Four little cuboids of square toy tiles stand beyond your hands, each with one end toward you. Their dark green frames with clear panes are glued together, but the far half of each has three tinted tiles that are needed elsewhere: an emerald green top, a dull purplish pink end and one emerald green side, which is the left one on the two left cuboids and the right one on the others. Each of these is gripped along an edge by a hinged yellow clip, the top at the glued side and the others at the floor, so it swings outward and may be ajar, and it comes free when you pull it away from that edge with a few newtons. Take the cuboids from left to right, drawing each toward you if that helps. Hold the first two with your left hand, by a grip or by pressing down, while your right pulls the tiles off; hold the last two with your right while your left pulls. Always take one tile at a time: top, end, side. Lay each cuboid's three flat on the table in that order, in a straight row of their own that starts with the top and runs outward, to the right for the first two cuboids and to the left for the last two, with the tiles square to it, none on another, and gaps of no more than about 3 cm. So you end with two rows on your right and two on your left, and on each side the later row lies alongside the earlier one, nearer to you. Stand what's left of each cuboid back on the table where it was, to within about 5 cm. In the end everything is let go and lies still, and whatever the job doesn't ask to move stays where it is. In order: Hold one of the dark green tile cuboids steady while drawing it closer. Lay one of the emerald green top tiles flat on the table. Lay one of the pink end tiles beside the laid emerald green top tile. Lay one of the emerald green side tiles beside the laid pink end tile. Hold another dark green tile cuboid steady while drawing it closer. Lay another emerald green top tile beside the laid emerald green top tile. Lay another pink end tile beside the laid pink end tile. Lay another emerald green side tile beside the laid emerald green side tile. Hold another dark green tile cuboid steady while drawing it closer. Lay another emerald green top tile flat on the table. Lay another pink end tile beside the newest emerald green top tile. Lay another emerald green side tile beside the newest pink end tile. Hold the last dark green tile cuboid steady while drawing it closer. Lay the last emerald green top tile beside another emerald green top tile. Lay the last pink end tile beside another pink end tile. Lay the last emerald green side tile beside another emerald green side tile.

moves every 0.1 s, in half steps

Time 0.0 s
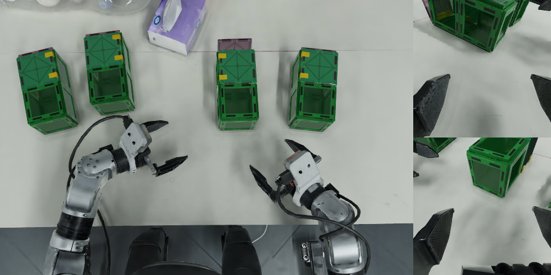C576 R531697288445544571580504560086e559682210 L482703296585533542549483415086e434687231

L473480500
L447460501
L409436503496474499500
L386426506493448496500
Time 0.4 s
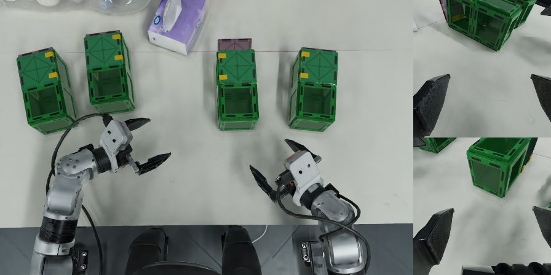C576 R531697288445544571580504560086e559682210 L471697296580534549557482420086e430685230

L368422516492430498500
L359422529492424500500
L355430544490422500500
L354438552488422499500
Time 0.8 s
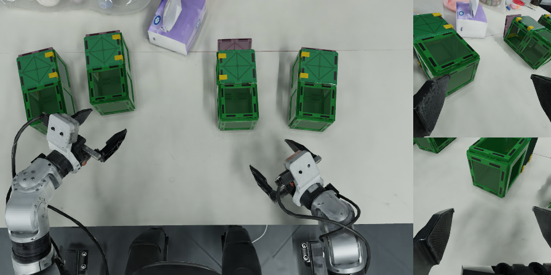C576 R531697288445544571580504560086e559682210 L447684302550537578587480454086e427683228

L352458560487422501500
L349482564485420501500
L354518560484422501500
L361542556484426501500
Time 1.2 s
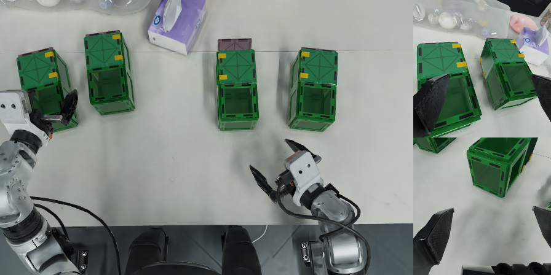C576 R531697288445544571580504560086e559682210 L426678312515541590597478494086e428680239

L393554542485440501500
L417548533491454504500
L455530519495474505500
L479512510497488503500
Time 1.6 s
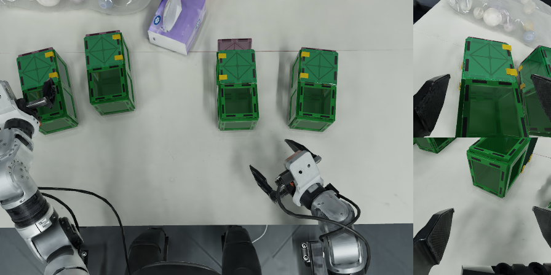C576 R531697288445544571580504560086e559682210 L410687318487547587595479525086e432680243

L497500503
L502496502
L502496502
L502496502
L502496502
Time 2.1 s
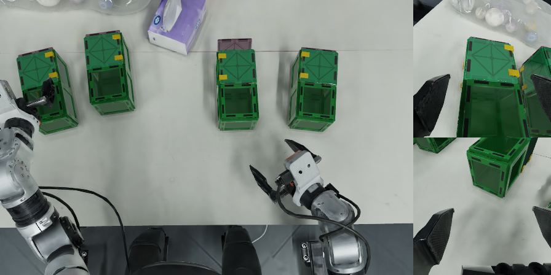C576 R531697288445544571580504560086e559682210 L410687318486547587594479526086e432680244

L502498502
hold
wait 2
L498508498
L499518496
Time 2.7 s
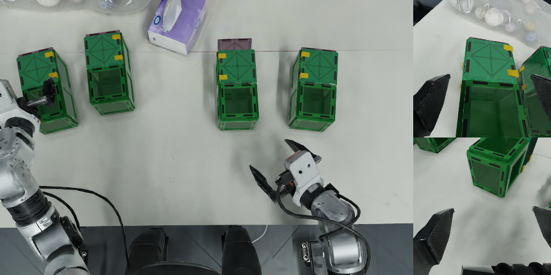C576 R531697288445544571580504560086e559682210 L410688319486547587595480526086e432680243

L500528498
L504536499
L512530503
L520520504
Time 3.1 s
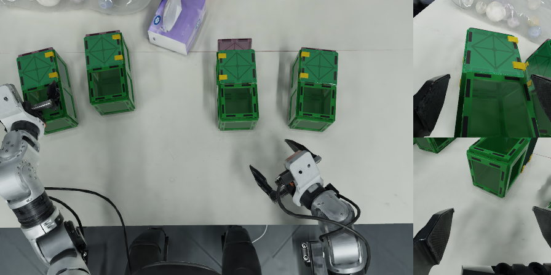C576 R531697288445544571580504560086e559682210 L411692319486547587595480526086e433682242

L525516505
L523514505
L516512503497498512500
L512516503496500520500
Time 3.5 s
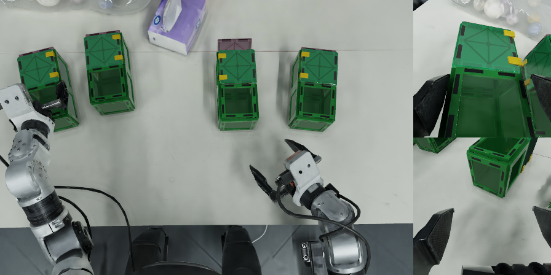C576 R531697288445544571580504560086e559682210 L414694320483547587595484527086e436684242

L506520499492500529500
L502522498490502535500
L502514498493502523500
L502508498497502512500
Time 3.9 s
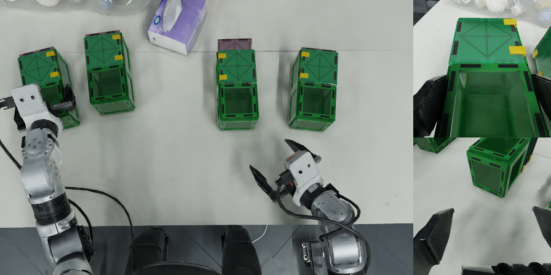C576 R531697288445544571580504560086e559682210 L415697320476548585596500527086e436685241

L500504498500500502480
L500502498500500500480
L502502498500500500485
L502502498500500500485
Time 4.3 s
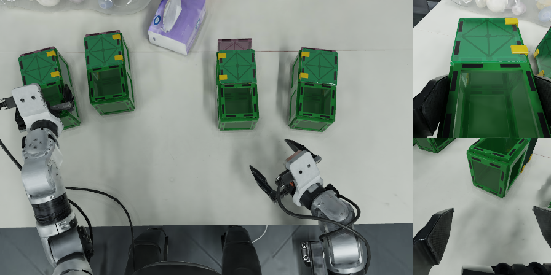C576 R531697288445544571580504560086e559682210 L415697319476548585596501527082e436685241

L502502500500500500485
L502484500
L500466500
L500468500
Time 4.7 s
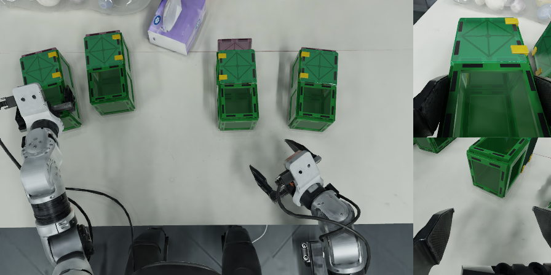C576 R531697288445544571580504560086e559682210 L415696319476550583596502526081e436684241

L497474503
L497478505
L496480507506500501490
L498480508506500501490
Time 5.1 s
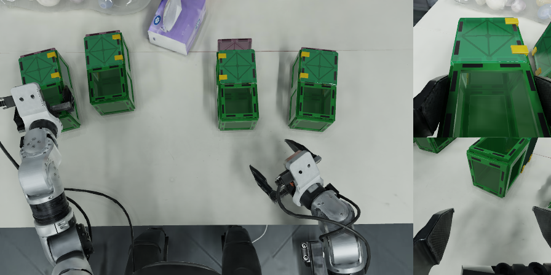C576 R531697288445544571580504560086e559682210 L415695319476550583596502527081e436684242

L496480507506500501490
L499486506
L497490503
L500492502
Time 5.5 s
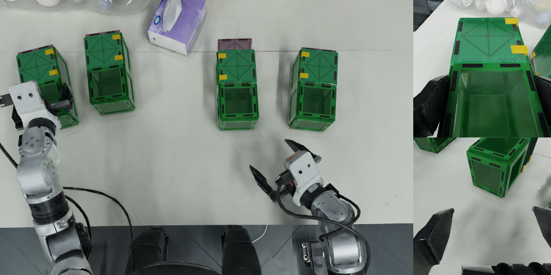C576 R531697288445544571580504560086e559682210 L415694319476549584596502526081e436684242

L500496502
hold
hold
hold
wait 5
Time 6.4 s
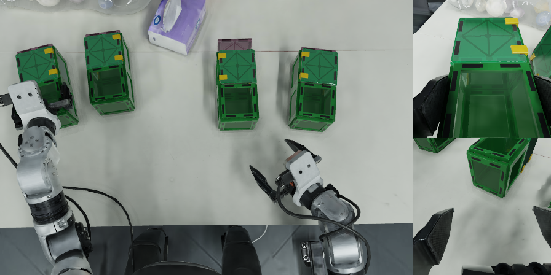C576 R531697288445544571580504560086e559682210 L415693319476548584596501527081e436683242

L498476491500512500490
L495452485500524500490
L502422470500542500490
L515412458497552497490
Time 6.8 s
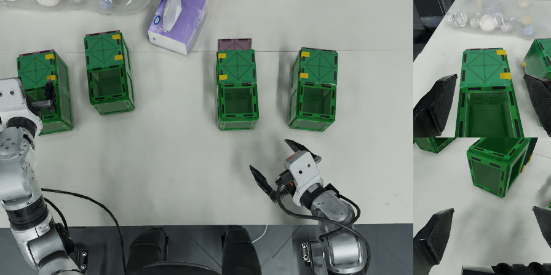C576 R531697288445544571580504560086e559682210 L413683318485545588599504515071e429679241

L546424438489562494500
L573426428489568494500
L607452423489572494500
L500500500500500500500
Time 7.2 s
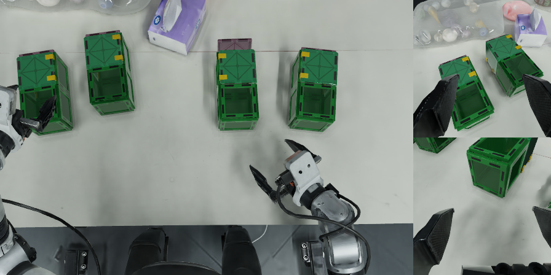C576 R531697288445544571580504560086e559682210 L424666308521547586596505473066e417667236

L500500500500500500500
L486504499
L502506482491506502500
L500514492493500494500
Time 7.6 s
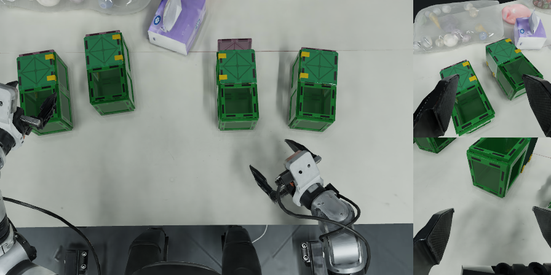C576 R531697288445544571580504560086e559682210 L423665309520545587596508474066e417667236

L493514492493498494500
L493514492495498497500
L493514494495496497500
L493510496497496497500
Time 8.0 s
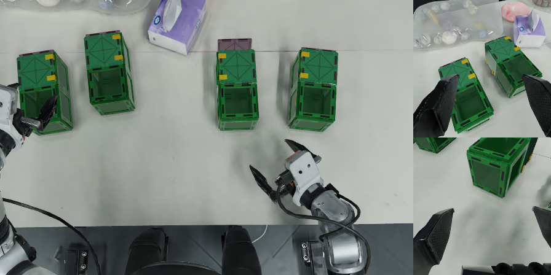C576 R531697288445544571580504560086e559682210 L423666308521546586596507473066e417667236

L495506497
L496504499
L498504500
hold
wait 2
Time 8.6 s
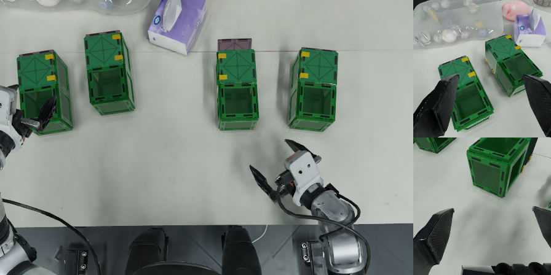C576 R531697288445544571580504560086e559682210 L423666308520547586596505474066e418668236

L481528510498484489519
L460556522496468481519
L440586532494452470511
L426596539495442468500
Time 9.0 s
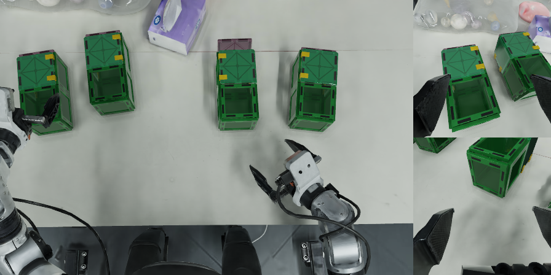C576 R531697288445544571580504560086e559682210 L417678312510548587599490494085e422674238

L435586535496448472500
L447568527496456479500
L470532516498476489500
L488508510500490498500
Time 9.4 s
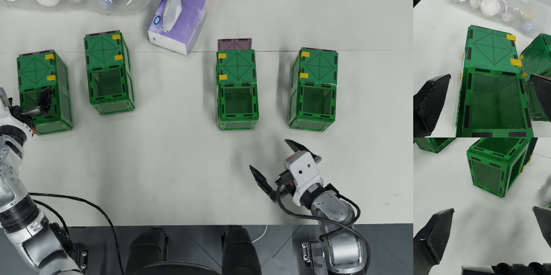C576 R531697288445544571580504560086e559682210 L409690315496551586596477518085e429679241

L497494505
L503490505
L505492505
L505492505
L505492505
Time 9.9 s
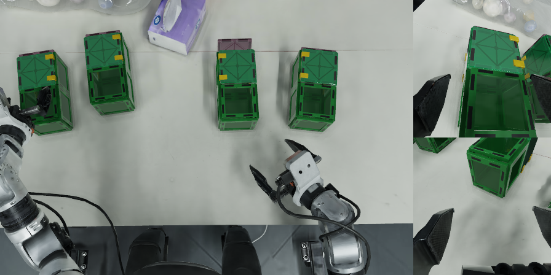C576 R531697288445544571580504560086e559682210 L408690316495550586596478519085e429679241

L503494503
L502496502
hold
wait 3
L501500506503500503500
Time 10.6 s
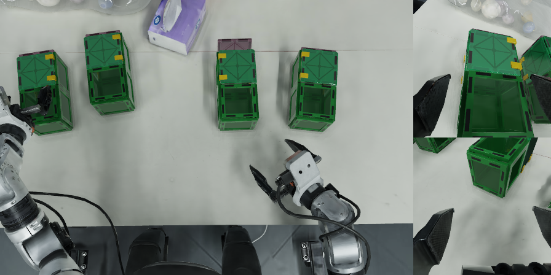C576 R531697288445544571580504560086e559682210 L409689316495549587596479518085e429679241

L501500515505502505500
L503512513505502503500
L505530505
L510526502
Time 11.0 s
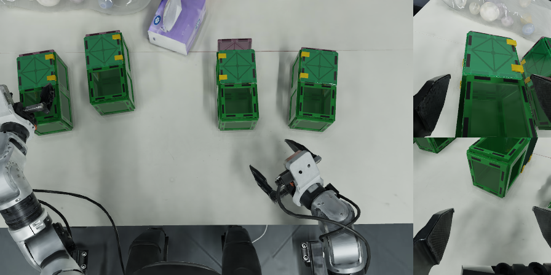C576 R531697288445544571580504560086e559682210 L409691318494547588597480517085e430680241

L518522502
L524516503
L524512503
L516516501497498512500
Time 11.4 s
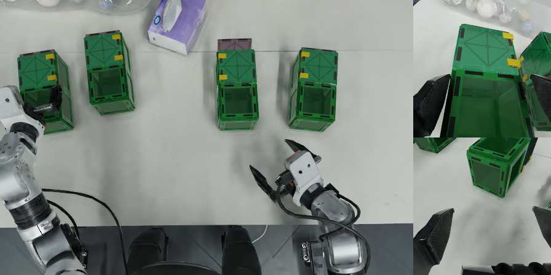C576 R531697288445544571580504560086e559682210 L412693319494547588596480517085e432682241

L513520499496500520500
L505522497494500529500
L500522498492500535500
L500514500495500525500
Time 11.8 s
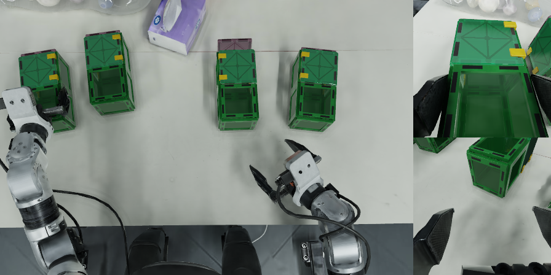C576 R531697288445544571580504560086e559682210 L413696318487548587598495517085e433683239

L502508500497500512500
L502504498500500502481
L500504498500500500481
L502504498500500500485
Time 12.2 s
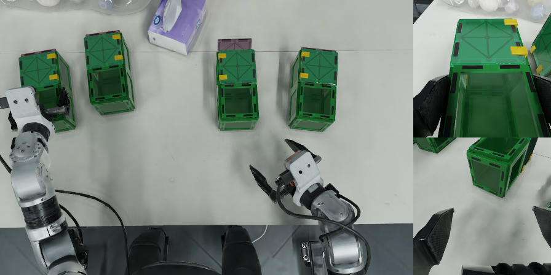C576 R531697288445544571580504560086e559682210 L413697319485548586599501517082e433683239

L502504498500500500485
L500504498498500500485
L500486498
L500468498
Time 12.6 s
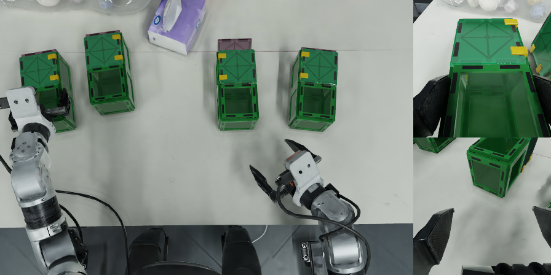C576 R531697288445544571580504560086e559682210 L414697318485549586599501517082e433683239

L500470498
L499474504
L496476507508498502490
L496478507508498502490
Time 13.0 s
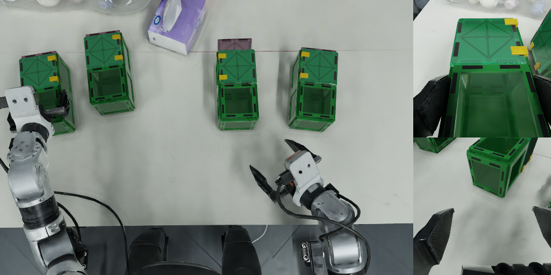C576 R531697288445544571580504560086e559682210 L414696317485551584599501517082e432683240

L496478507508500502490
L498480508506500499490
L501484506
L499488504
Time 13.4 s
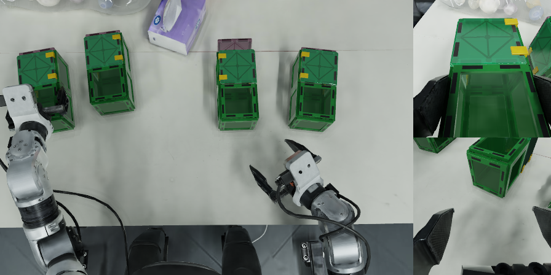C576 R531697288445544571580504560086e559682210 L414694318485549586598500517082e432682240

L500494502
L500496502
hold
hold
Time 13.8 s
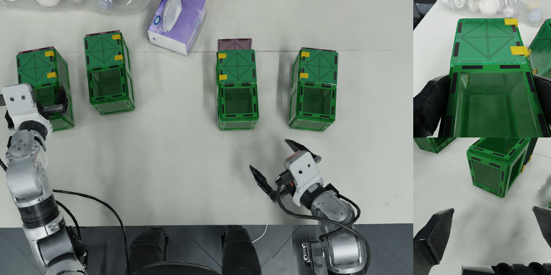C576 R531697288445544571580504560086e559682210 L414693318485549586598500517082e431682240

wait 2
L497474485500514502490
L496446472500526502490
L513408452500546500490
L538394439497558495490
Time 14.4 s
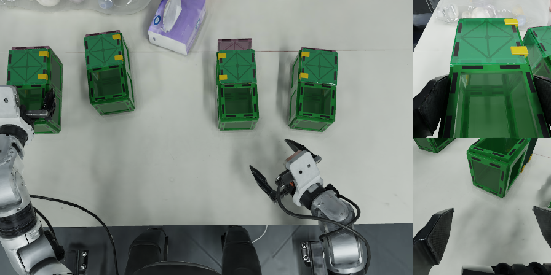C576 R531697288445544571580504560086e559682210 L413681313499548588600503499082e424676237

L572398430495566495490
L601410430495568495490
L632446430495570495490
L641474432495568497490
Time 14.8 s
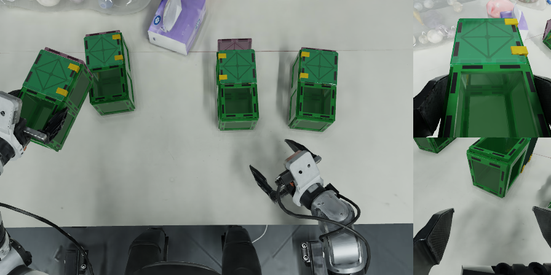C576 R531697288445544571580504560086e559682210 L431665302535549580591503458082e416667234

L647516436493568496490
L640540438494566499490
L634564437494568499490
L630574436496568499490e507526477
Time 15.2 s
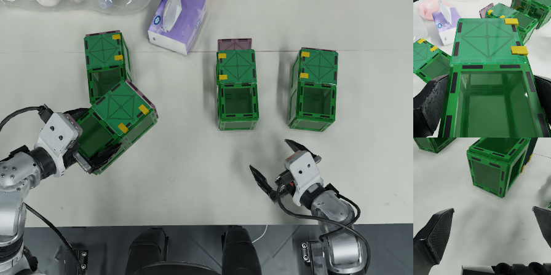C576 R531697288445544571580504560086e559682210 L455672292565551557565502424082e417670232

L622584438496566499490
L620588438497566497490
L608584444497560497490
L595582451496554499490
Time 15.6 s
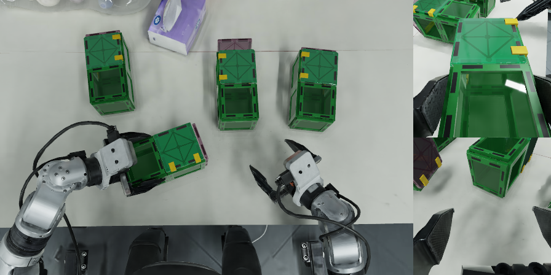C576 R531697288445544571580504560086e559682211 L477685281582550526530501405082e420674231

L571566464496532499490
L555556471496514501490
R492488500497486493494 L535538481
R482478500495472485494 L523524489
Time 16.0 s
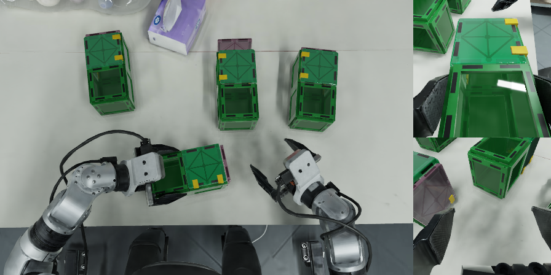C576 R531696288445545570579502561084e560681211 L486693277585551516519500402082e423677233

R466466497491454476500 L509524496
R457462491487444473500 L502526498
R450466483484438470500 L491532502495494497490
R448476476482438470500 L483536504495490497490
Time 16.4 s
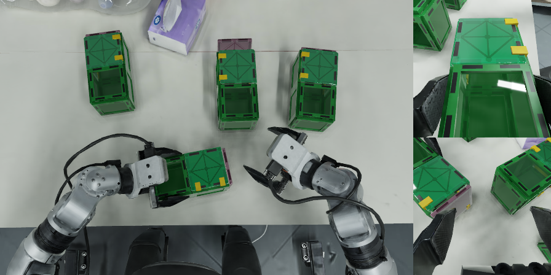C576 R522686288433560545550491586081e567670227 L487697276585550517519500402082e424679232

R447490472482440470500 L485528505494490499490
R447502472482444468500 L489522504494492501490
R448512476483444466500 L489522504491492502490
R449516481483444464500 L489522504491492504490
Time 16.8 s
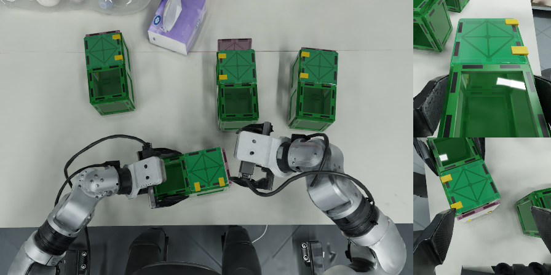C576 R511684284435574513512493599081e564660242 L487697276586548517519501402082e424679230

R450520483485444464500 L487522503493492505490
R454520484487446466500 L487522501491492504490
R457520489491462474500 L487520501493492505490
R460516494496478483500 L487522501493492505490
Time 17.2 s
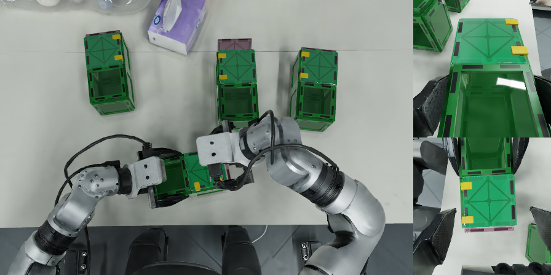C576 R501686281447584490482500598081e556655254 L487697276586548517519501402082e424679230

R478508499500492492500 L487522501491492504490
R492500507e492486509 L487522503491492504490
R500494510e500486502 L487522501491492504490
R498492508 L487522503491492504490
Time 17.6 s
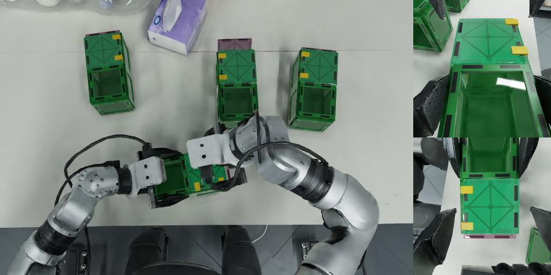C576 R499689280451586487478502598081e554654256 L487697276586548517519501402082e424679230

R497492505 L487522503491490504490
R496490507 L487522501491492504490
R496490507 L487520501493492505490
R497492503 L487522501493492505490
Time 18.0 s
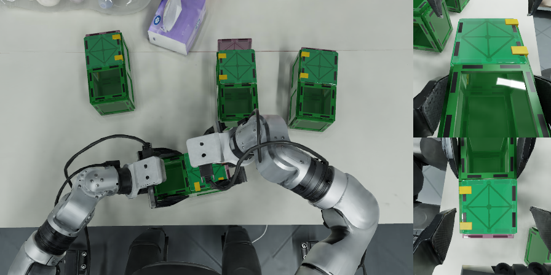C576 R499688281451586488479501598081e554654256 L487697276586548517519501402082e424679230

R498496502 L487522503493490505490
L487522503491492504490
L487522503491492504490
L487522501491492504490
L487522501491490504490
L487522501491490504490
